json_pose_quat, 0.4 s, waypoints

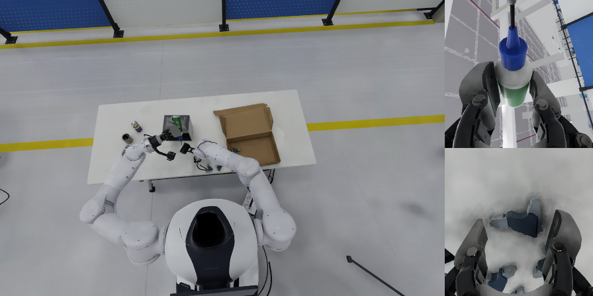R 485 83 15, 14 24 -96, 86 -52 0, 72. L 509 138 384, 37 -92 15, 50 6 -86, 36. Camera 2 -45 1335, 38 -3 -93, -8 -100 -1
{"right": {"position": [0.485, 0.083, 0.015], "rotation": [0.069, -0.863, -0.487, -0.120], "gripper": 0.072}, "left": {"position": [0.509, 0.138, 0.384], "rotation": [0.327, 0.044, 0.651, -0.683], "gripper": 0.036}}

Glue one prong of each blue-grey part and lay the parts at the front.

{"right": {"position": [0.485, 0.080, 0.031], "rotation": [0.068, -0.863, -0.487, -0.119], "gripper": 0.071}, "left": {"rotation": [0.327, 0.045, 0.652, -0.683], "gripper": 0.022}}
